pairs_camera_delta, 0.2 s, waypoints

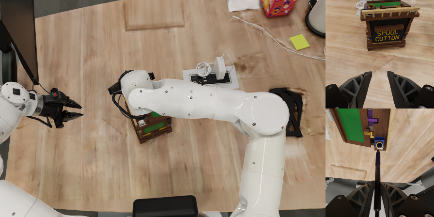R -118 -104 982, -22 -24 95, -93 34 -13, 9. L -308 11 1069, 63 15 76, 27 88 -39, 26. Camera 1169, -1 -40 -91

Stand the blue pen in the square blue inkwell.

R: position x=-1 y=+1 z=+3 rotation rx=+0.3 ry=+0.2 rz=-0.2 grip=-9 | L: position x=+0 y=+0 z=+0
